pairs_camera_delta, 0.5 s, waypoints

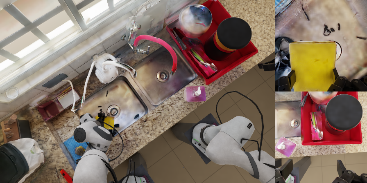R 563 -133 782, -13 -7 99, 86 -50 8, 88. L -214 201 1176, 15 0 99, 8 -100 -2, 70. Camera 1214, 0 -16 -99

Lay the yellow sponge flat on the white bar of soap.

R: position x=+0 y=+0 z=+0 grip=+1 | L: position x=-145 y=-24 z=-59 rotation rx=+2.1 ry=-1.0 rz=-33.5 grip=-40
